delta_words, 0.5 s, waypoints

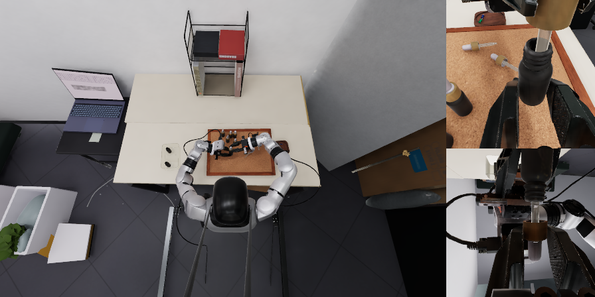R 33 868 330, -92 37 -14, 16 2 -99, 19. L 28 937 332, 92 37 -9, -9 -1 -100, 22. Camera 1045, -1 93 36, 100 1 0

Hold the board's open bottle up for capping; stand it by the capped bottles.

R right 2 down 17 away 2 cw 1 close 19 L right 0 close 22
